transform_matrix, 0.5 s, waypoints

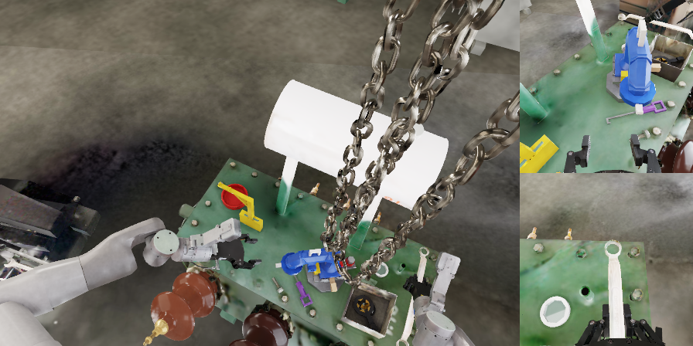R 586 -282 73, 71 1 -70, 2 -100 0, 16. L 442 159 146, 50 -68 -53, -81 -59 0, 51. Camera 149 0 1107, 47 22 -86, 43 -90 0
right matrix: 0.703 0.017 0.711 0.586 0.010 -1.000 0.015 -0.282 0.712 -0.003 -0.703 0.073; gripper: 0.016
left matrix: 0.313 -0.806 0.501 0.442 -0.428 -0.591 -0.684 0.159 0.848 0.000 -0.530 0.146; gripper: 0.051

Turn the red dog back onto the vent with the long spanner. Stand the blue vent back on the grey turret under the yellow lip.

right matrix: 0.692 -0.041 0.721 0.598 -0.017 -0.999 -0.040 -0.281 0.722 0.015 -0.692 0.027; gripper: 0.000
left matrix: 0.327 -0.780 0.533 0.430 -0.404 -0.625 -0.668 0.229 0.855 0.003 -0.519 0.104; gripper: 0.052
